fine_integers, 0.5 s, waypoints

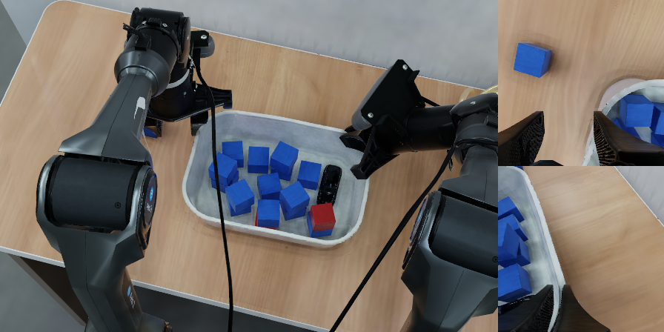R 379 -51 68, 15 66 -73, 94 -33 -11, 10. L 319 199 87, -1 1 -100, 33 -95 -1, 46. Camera -115 -28 959, 41 11 -90, 26 -97 0
37935,-5055,6825,-21002,-14176,-7299,974,31853,19894,8729,-30886,-5190,70,4551

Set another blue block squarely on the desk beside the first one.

37935,-5055,6826,-20998,-14196,-7282,522,25780,8528,9526,-28949,-11646,223,4562
